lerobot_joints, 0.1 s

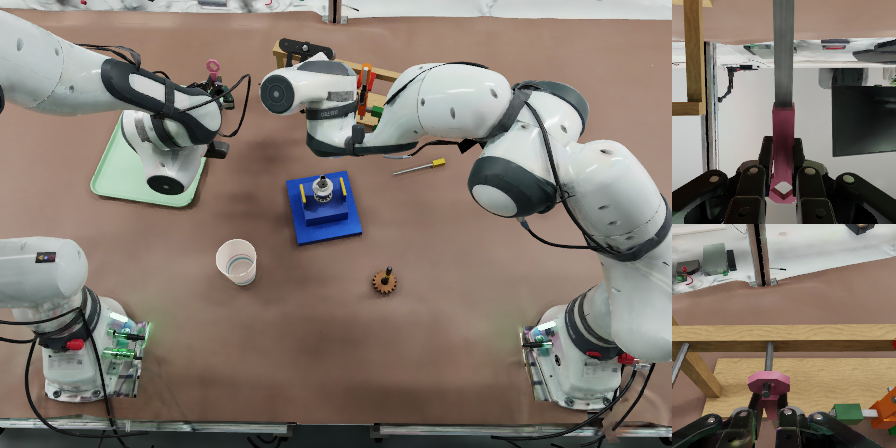R joints 59 47 -9 -75 -51 130 101, 580 53 166, 70 -16 -69, -22 -98 0, 14. L joints 5 6 -38 -149 146 125 18, 542 288 211, 96 -10 -24, 10 99 -1, 13. Camera -262 6 1100, 44 -1 -90, 1 -100 2
{"right_j1.pos": 59.5, "right_j2.pos": 47.2, "right_j3.pos": -8.6, "right_j4.pos": -75.1, "right_j5.pos": -50.8, "right_j6.pos": 130.2, "right_j7.pos": 101.1, "right_grip.pos": 16, "left_j1.pos": 5.2, "left_j2.pos": 5.7, "left_j3.pos": -38.5, "left_j4.pos": -148.9, "left_j5.pos": 146.4, "left_j6.pos": 124.6, "left_j7.pos": 17.9, "left_grip.pos": 16}

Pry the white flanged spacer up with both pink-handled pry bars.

{"right_j1.pos": 59.2, "right_j2.pos": 47.7, "right_j3.pos": -8.4, "right_j4.pos": -74.2, "right_j5.pos": -50.4, "right_j6.pos": 130.0, "right_j7.pos": 100.4, "right_grip.pos": 0, "left_j1.pos": 5.2, "left_j2.pos": 5.7, "left_j3.pos": -38.5, "left_j4.pos": -148.9, "left_j5.pos": 146.4, "left_j6.pos": 124.6, "left_j7.pos": 17.9, "left_grip.pos": 0}
